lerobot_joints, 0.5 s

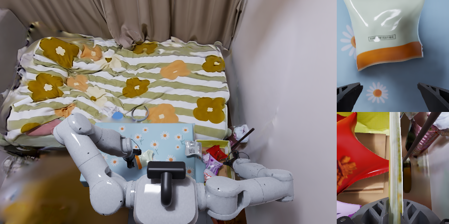R joints -53 -18 -10 -83 95 2 -11, 303 -434 -61, 41 -1 -91, -2 -100 0, 8. L joints -24 -54 79 -119 -75 23 1, 265 228 68, 1 -5 -100, -98 -22 0, 61. Camera -102 -13 1311, 50 1 -86, 2 -100 0
{"right_j1.pos": -52.6, "right_j2.pos": -17.9, "right_j3.pos": -10.1, "right_j4.pos": -82.6, "right_j5.pos": 95.0, "right_j6.pos": 1.7, "right_j7.pos": -10.7, "right_grip.pos": 10, "left_j1.pos": -24.5, "left_j2.pos": -54.2, "left_j3.pos": 78.6, "left_j4.pos": -118.6, "left_j5.pos": -74.5, "left_j6.pos": 22.7, "left_j7.pos": 1.4, "left_grip.pos": 78}

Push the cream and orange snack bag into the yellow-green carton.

{"right_j1.pos": -52.4, "right_j2.pos": -18.2, "right_j3.pos": -10.0, "right_j4.pos": -82.3, "right_j5.pos": 95.0, "right_j6.pos": 2.0, "right_j7.pos": -10.6, "right_grip.pos": 0, "left_j1.pos": -17.3, "left_j2.pos": -55.7, "left_j3.pos": 76.7, "left_j4.pos": -113.1, "left_j5.pos": -74.1, "left_j6.pos": 20.9, "left_j7.pos": 2.7, "left_grip.pos": 79}
